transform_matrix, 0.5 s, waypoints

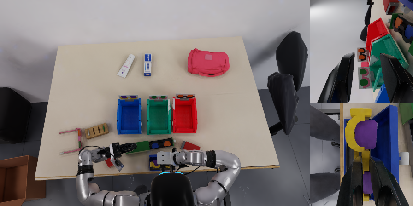R 168 -2 47, -3 55 -83, 100 4 -1, 9. L 228 131 126, 25 -96 -8, -2 7 -100, 31. Camera 33 38 1035, 41 0 -91, 0 -100 0
right matrix: -0.026 0.999 -0.034 0.168 0.834 0.040 0.550 -0.002 0.551 -0.014 -0.835 0.047; gripper: 0.009
left matrix: -0.967 -0.017 0.254 0.228 -0.255 0.075 -0.964 0.131 -0.003 -0.997 -0.077 0.126; gripper: 0.031

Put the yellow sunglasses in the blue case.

right matrix: -0.025 0.999 -0.037 0.168 0.846 0.041 0.532 -0.006 0.533 -0.018 -0.846 0.043; gripper: 0.000
left matrix: -0.967 -0.017 0.255 0.228 -0.255 0.073 -0.964 0.131 -0.002 -0.997 -0.075 0.126
